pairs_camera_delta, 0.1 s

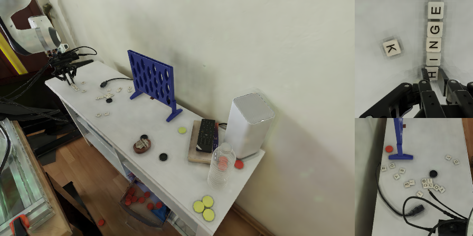R -627 -211 1042, 2 72 69, -70 51 -50, 17. Camera 569, -3 -72 -69

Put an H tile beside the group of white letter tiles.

position x=+0 y=+1 z=-2 rotation rx=-0.1 ry=+0.0 rz=+0.1 grip=-17
